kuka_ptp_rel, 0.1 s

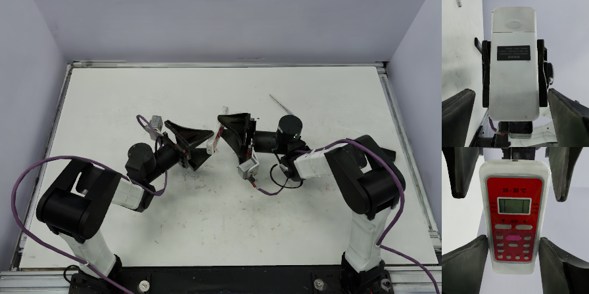R joints 26 113 49 62 -57 -92, 378 19 164, 12 99 -1, 0 1 100, 54. L joints -21 100 27 74 28 -92, 335 58 160, 65 -76 0, 1 1 100, 85. Camera -153 26 947, 51 0 -86, -1 -100 0

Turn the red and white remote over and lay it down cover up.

R: GRIP(29.7)
L: PTP_REL {A1 -0.08, A2 -0.13, A3 -0.12, A4 -0.12, A5 -0.16, A6 0.00}
L: GRIP(44.3)
